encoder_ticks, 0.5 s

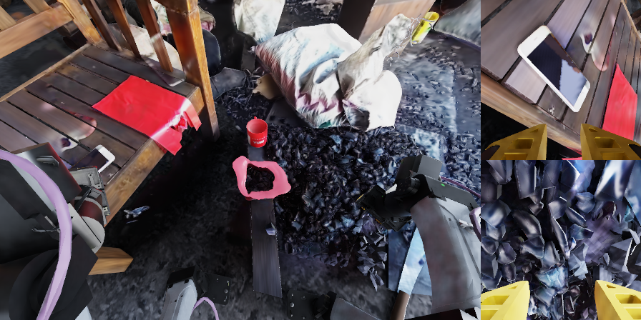R joints -21 89 67 -58 4 22, 279 -305 122, 12 -13 -98, -68 -73 1, 42. L joints 25 56 89 -70 -29 -75, 166 350 403, 42 73 -53, 72 9 69, 20. Camera 102 21 700, 45 14 -88, 16 -98 -7
1811,3063,2805,1388,2098,2296,42,2331,2690,3062,1247,1714,1192,20

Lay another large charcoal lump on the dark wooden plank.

1739,3156,2909,1384,2114,2382,42,2331,2690,3062,1247,1714,1192,20
